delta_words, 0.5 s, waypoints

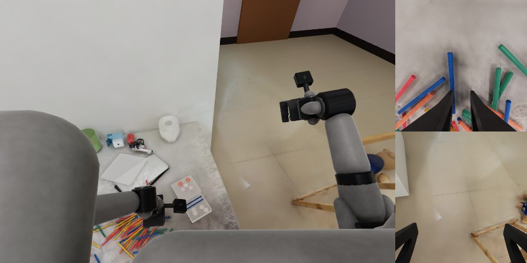R 346 426 526, 15 66 74, 97 -23 1, 89. L -140 733 265, 0 100 -1, 15 -1 -99, 18. Base. Camera 749, 1 71 70, 100 -1 0

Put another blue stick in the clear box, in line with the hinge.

R right 0 tipaway 0 L right 2 up 2 away 4 open 2 B500500500
